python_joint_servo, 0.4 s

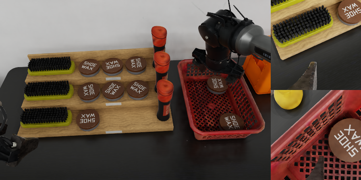R joints 22 125 -105 -23 66 73, 477 -198 80, 28 -25 -93, -68 -73 -1, 75. L joints 26 57 -37 -41 53 68, 246 291 163, 56 -28 -78, -44 -90 1, 82. Camera 0 34 569, 66 2 -75, -3 -100 -4
right.servo_j([0.390, 2.175, -1.841, -0.404, 1.149, 1.270])
right.gripper.move(0.075)
left.servo_j([0.453, 0.991, -0.640, -0.717, 0.924, 1.180])
left.gripper.move(0.082)

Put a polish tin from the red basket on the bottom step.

right.servo_j([0.356, 2.254, -1.938, -0.369, 1.208, 1.269])
left.gripper.move(0.083)
